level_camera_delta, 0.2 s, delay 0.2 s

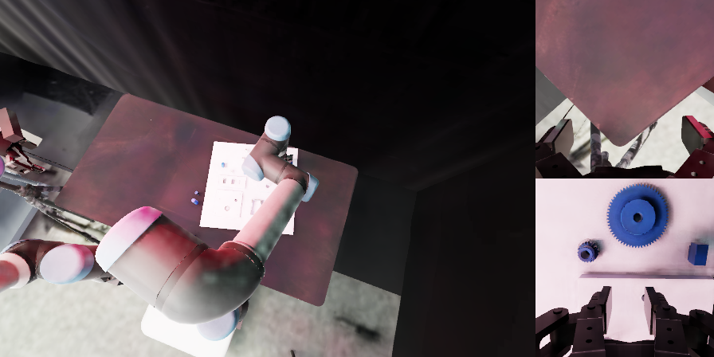R 32 893 347, 0 100 0, 100 0 -9, 27. L -723 679 281, 0 100 0, 51 0 -86, 85. Camera 976, 0 95 30, 100 0 0

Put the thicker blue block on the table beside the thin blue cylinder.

R575517524500500500501 L500500500
